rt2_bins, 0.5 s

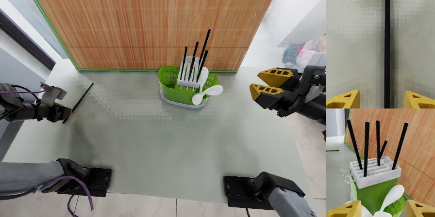R 266 -226 278, 62 78 -12, 79 -60 12, 34. L 267 467 36, 47 -12 -88, -33 -94 -4, 34. Camera 58 -1 551, 41 5 -91, 6 -100 -3

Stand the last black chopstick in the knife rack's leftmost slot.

0 128 128 128 128 128 128 161 126 127 119 122 135 129 162
